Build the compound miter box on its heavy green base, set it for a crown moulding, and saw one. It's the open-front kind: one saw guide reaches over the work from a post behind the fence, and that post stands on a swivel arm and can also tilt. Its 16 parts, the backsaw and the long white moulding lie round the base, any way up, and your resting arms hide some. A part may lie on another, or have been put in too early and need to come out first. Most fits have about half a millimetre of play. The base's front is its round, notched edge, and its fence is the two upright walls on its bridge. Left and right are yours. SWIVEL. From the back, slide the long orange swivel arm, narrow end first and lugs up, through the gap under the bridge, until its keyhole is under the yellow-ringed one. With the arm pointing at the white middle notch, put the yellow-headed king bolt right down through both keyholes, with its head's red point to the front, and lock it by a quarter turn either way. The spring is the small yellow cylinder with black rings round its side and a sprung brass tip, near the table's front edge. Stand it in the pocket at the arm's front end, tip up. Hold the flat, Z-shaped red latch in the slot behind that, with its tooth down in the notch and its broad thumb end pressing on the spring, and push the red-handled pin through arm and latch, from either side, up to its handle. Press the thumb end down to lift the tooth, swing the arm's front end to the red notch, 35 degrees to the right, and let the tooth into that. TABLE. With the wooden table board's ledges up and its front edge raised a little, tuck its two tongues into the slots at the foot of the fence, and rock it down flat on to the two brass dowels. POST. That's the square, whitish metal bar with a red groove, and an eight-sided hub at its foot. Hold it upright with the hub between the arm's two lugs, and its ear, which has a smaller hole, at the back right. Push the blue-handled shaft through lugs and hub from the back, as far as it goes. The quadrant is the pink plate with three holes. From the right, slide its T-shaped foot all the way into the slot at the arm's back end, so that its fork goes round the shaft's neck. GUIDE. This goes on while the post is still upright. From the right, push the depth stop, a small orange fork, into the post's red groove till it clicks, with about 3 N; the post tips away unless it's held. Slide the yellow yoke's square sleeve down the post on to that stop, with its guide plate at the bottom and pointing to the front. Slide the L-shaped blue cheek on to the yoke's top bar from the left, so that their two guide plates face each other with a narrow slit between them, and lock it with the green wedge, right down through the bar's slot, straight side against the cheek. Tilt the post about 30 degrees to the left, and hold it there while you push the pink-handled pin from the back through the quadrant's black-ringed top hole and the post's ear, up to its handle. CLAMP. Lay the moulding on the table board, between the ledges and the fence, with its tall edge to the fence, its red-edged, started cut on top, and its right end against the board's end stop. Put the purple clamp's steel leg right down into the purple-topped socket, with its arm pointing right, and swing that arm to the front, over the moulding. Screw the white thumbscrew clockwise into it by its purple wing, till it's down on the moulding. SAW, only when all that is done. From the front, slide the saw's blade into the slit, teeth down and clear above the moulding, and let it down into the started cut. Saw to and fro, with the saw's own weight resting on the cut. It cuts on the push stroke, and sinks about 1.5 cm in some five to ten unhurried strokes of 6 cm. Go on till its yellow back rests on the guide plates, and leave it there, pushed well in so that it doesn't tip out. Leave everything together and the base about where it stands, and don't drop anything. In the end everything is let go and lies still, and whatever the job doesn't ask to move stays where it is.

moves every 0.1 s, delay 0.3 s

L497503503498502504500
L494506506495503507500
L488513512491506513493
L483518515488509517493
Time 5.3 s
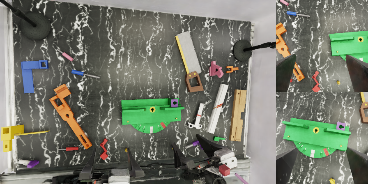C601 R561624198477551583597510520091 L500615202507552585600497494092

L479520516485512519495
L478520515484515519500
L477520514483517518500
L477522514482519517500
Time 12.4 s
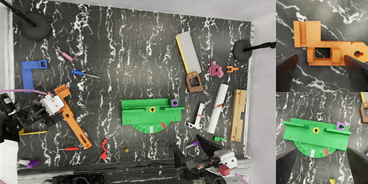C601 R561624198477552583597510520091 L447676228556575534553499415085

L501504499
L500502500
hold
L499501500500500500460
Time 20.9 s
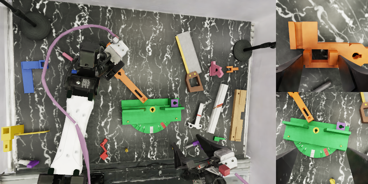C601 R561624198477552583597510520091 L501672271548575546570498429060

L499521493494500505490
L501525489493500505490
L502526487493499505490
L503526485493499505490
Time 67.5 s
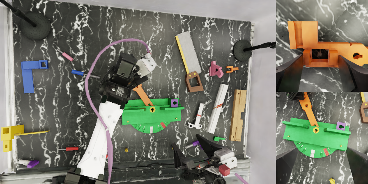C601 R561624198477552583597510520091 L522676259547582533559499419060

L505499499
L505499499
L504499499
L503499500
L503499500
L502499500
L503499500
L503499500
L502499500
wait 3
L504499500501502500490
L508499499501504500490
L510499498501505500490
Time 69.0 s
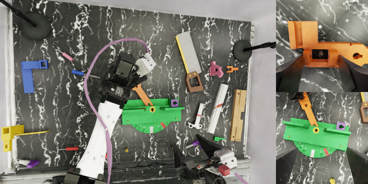C601 R561624198477552583597510520091 L522676259546582534559500419060

L513499497500505500490
L515501495499506500490
L517502494499506500490
L519502493499507500490
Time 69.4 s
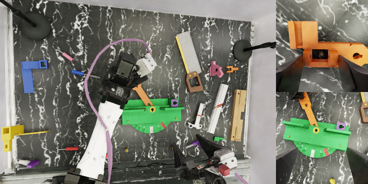C601 R561624198477552583597510520091 L523675259547582534558501418060

L522502492499509499490
L525502490499510499490
L528502489499511499490
L530501488499512499490
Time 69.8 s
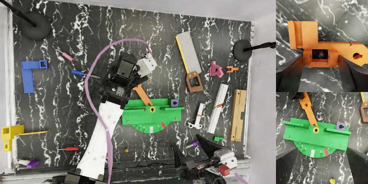C601 R561624198477552583597510520091 L523675259546582534558501418060

L533502487499513499490
L535502485500515499490
L538502484500516498490
L537501484500516498490
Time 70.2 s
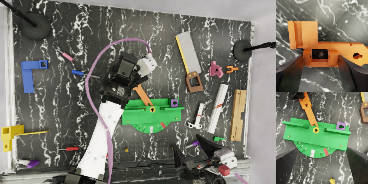C601 R561624198477552583597510520091 L523675259546582533558501418060

L540502482500517498490
L542502481500518498490
L542501481500518498490
L544502479499518497490
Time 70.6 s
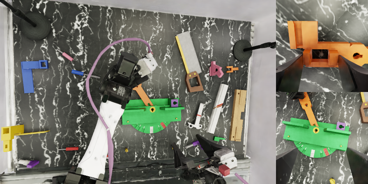C601 R561624198477552583597510520091 L523675259545583533557501418060

L547502478499519497490
L547502478499519497490
L546502478499519497490
L546502477498519496490
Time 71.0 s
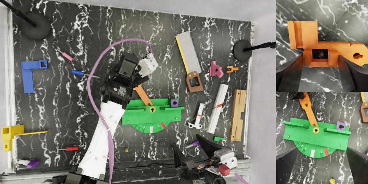C601 R561624198477552583597510520091 L523675259545583534557503418060

L545502477498519496490
L545502477498518495490
L545502477498518495490
L545502477498518495490
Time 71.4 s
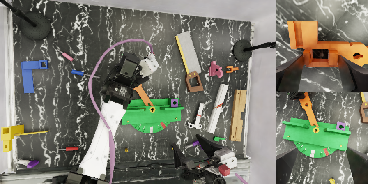C601 R561624198477552583597510520091 L523675259544583534556504417060

L545502477498518495490
L545502477498518495490
L544502477497518495490
L544502477497518495490
L544502477498518495490
L544502477498518495490
L544502477497518495490
L500500500500500500490
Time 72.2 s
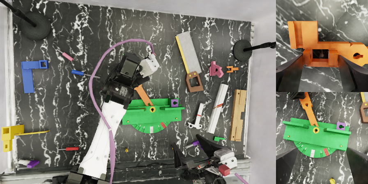C601 R561624198477552583597510520091 L524675259544583534555504417060

hold
L502500499
L503500498
L504500498
L503500498
L501501499500500500490
L498501499499499500490
L496502499499498499490
L494502499499497499490
L491502499498496499490
L489503498498495499490
L491503498498495499490
L492503497498495499490
L493502498498496499490
L493503498498496499490
L494503498498496499490
L494503498498496499490
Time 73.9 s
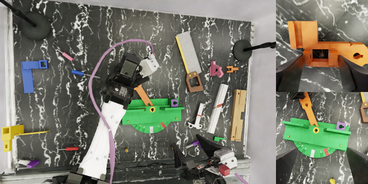C601 R561624198477552583597510520091 L523675259544583534556504417060

L494502498498496499490
L495502499498497499490
L497501500
hold
hold
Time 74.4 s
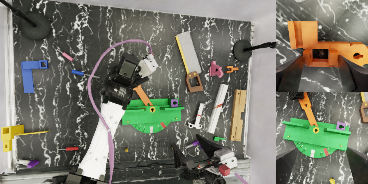C601 R561624198477552583597510520091 L522676259543584534558503418060

L503500499
L502500499
L502500499
L502500499
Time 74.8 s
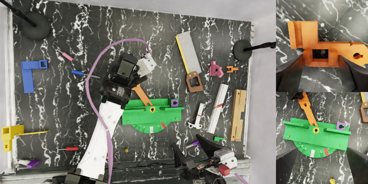C601 R561624198477552583597510520091 L521676259543584534559503419060

L502500499
L502500499
L502500499
L502500499
L505500499500501500490
L507500498501502500490
L510500498501503500490
L511499498501504500490
L514499497501505500490
L516500496500506500490
L516499496501507500490
L516499497501507500490
L515499497501507500490
L516499497501508500490
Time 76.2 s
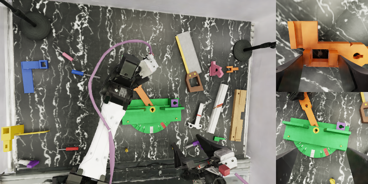C601 R561624198477552583597510520091 L524676258543584534557503418060

L517499497501509500490
L517499496500509500490
L517500495500509500490
L519501494499510499490
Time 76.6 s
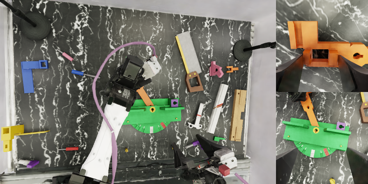C601 R561624198477552583597510520091 L526675257544583533555504416060

L519501494499510499490
L522501493500511499490
L524501491500512499490
L524501491500512499490
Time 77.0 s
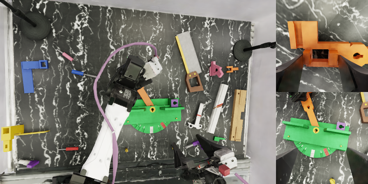C601 R561624198477552583597510520091 L526675257544584533554504416060

L526501489500513499490
L529501488500514499490
L529501488500514499490
L528501488500514499490
L528500488500514499490
L528501488500514499490
L528501488500514499490
L528501488500514499490
L527501488500513499490
L525501488500512499490
L524501488500512499490
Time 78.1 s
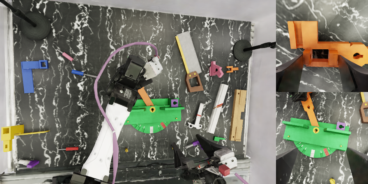C601 R561624198477552583597510520091 L527675257544584532554504416061

L524501488500512499490
L524501488500512499490
L524501488500511499490
L524501488500511498490
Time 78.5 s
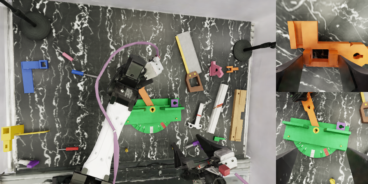C601 R561624198477552583597510520091 L527675257544584532553504415061

L523501488500511498490
L523501488500511499490
L524501488500511498490
L524501488500511498490
L524501488500511498490
L500500500500500500490
hold
hold
L502500499
L502500499
L502500499
L502500499
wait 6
L499501500500500500507
L497502500
L497502500
L497502500
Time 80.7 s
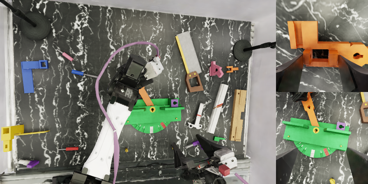C601 R561624198477552583597510520091 L527675257544584532553505415061

L498502500
L497502500
L498502500
L498502500
L498502500
L498502500
L498502500
L498502500
L498502499
L497502499
L496501499
L491499504500497502500
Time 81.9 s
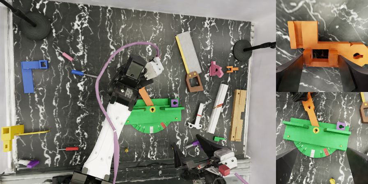C601 R561624198477552583597510520091 L528675257545583532552504415061

L486499506500495502500
L489499503500495502500
L493499498500496502500
L496500494500496502500
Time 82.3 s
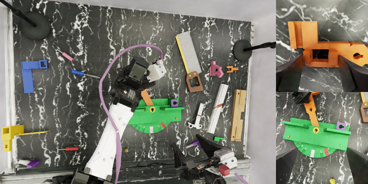C601 R561624198477552583597510520091 L531676255547583529549503413061

L498499492500496502500
L500499491500496502500
L502499491500496502500
L504500490500497501500
L506499489
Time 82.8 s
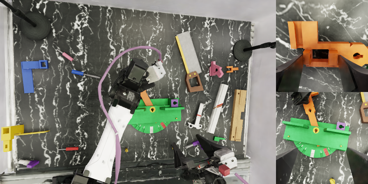C601 R561624198477552583597510520091 L530676253546583530550503413061

L504499493
L504499494501497501500
L504499495501497501500
L504499495501497501500
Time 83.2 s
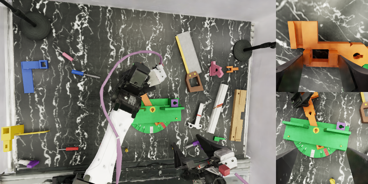C601 R561624198477552583597510520091 L531676250546584529550503413061

L504499495501497501500
L504499495501497501500
L504499495501496501500
L503499497501496501500
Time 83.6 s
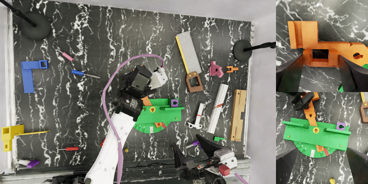C601 R561624198477552583597510520091 L532676248546584529550503413061

L502499500501496501500
L500499502501497501500
L499499503501497501500
L499499503501497501500
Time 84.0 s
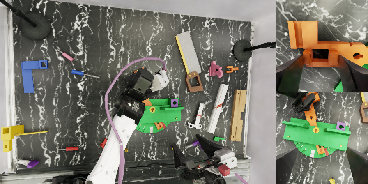C601 R561624198477552583597510520091 L533676246546584529550503413061

L499499503501497501500
L499499503501497501500
L499499503501497501500
L499499503
L499499503
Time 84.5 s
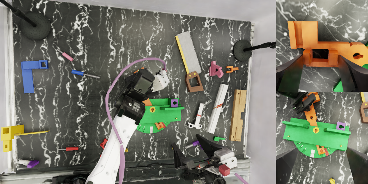C601 R561624198477552583597510520091 L533676246546584530551503414061

L500499503
L500499503
L500499502
L505499499501502499500
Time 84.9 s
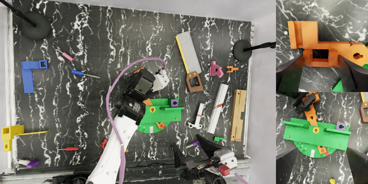C601 R561624198477552583597510520091 L533676246545584530552503415061

L510499496501504499500
L513499493501507499500
L515499492500508499500
L515500491500510499500
L514500491500511499500
L514500491500512499500
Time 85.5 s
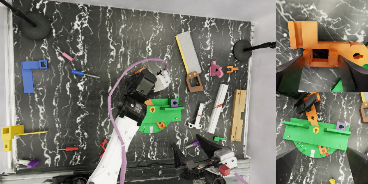C601 R561624198477552583597510520091 L535676245545584530551504414061

L515500491500513499500
L517500490499515499500
L520500488499517499500
L522500486499518499500
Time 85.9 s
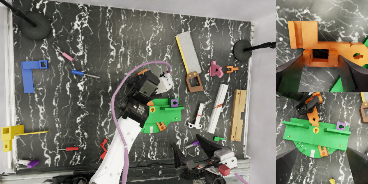C601 R561624198477552583597510520091 L537676244546584530549504413061

L524500484499520499500
L525500483498520499500
L526500481498521498500
L526500479497521498500
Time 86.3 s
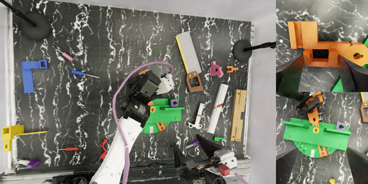C601 R561624198477552583597510520091 L538676244546584529545506411061

L526501478496521497500
L526501477495521497500
L527501475495522497500
L526501474495522497500
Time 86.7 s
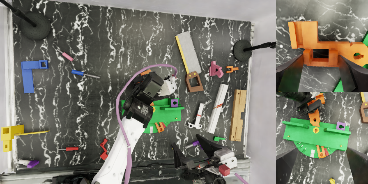C601 R561624198477552583597510520091 L540675243547584527538509408061

L526501473494521496500
L525501473493521496500
L522501475493519496500
L519503477493517496500
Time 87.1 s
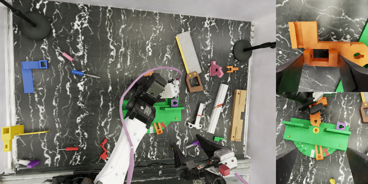C601 R561624198477552583597510520091 L543675241548584523528510405061

L517505477493516496500
L517505477492516497500
L516505477493516497500
L513505482493512497500
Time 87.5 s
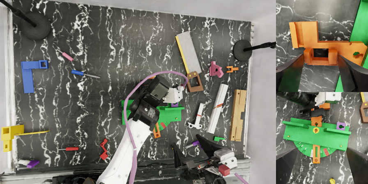C601 R561624198477552583597510520091 L546674238551584518518510402061

L510507484493510497500
L507508486493507498500
L506507488493506498500
L506508488493506498500
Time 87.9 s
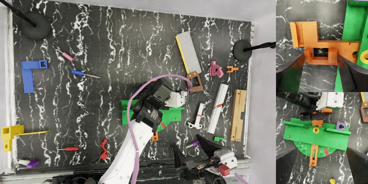C601 R561624198477552583597510520091 L549674235553584513509510401060

L506507488493505498500
L505507489493505498500
L504507490494503498500
L502507492495502499500
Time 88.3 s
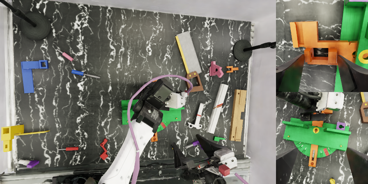C601 R561624198477552583597510520091 L549674234553584511507509401060

L500507493496501500500
L499507494496500501500
L498507495497499501500
L498506497
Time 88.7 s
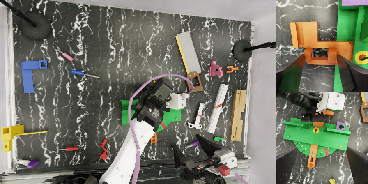C601 R561624198477552583597510520091 L551674233556583507503507400060

L498506497
L498506497
L498506497
L498506497
